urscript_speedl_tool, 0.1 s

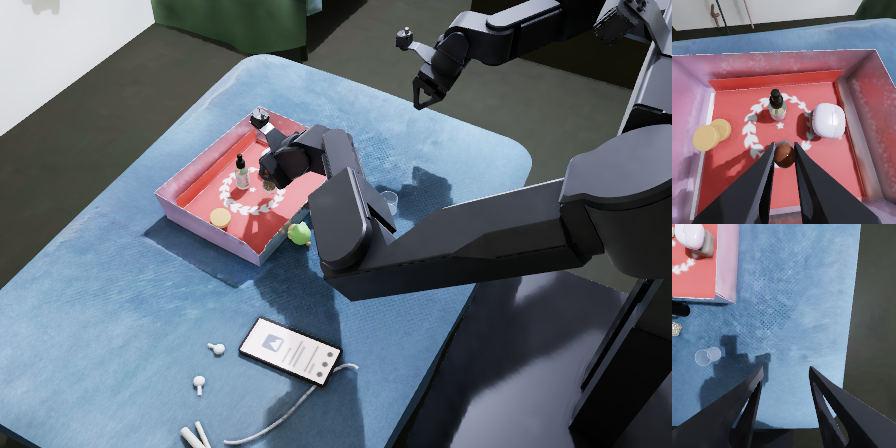R 178 781 1040, -31 94 16, 47 1 88, 51. L -129 854 903, -54 73 42, 60 -1 80, 21. Camera 928, 0 74 67, 100 0 0

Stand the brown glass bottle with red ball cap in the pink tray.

speedl(in_tool([0.000, 0.000, 0.000, 0.00, 0.00, 0.00]), a=5) # right
rq_move(127) # right
speedl(in_tool([-0.043, 0.035, 0.020, -0.03, -0.02, 0.01]), a=5) # left
rq_move(227) # left
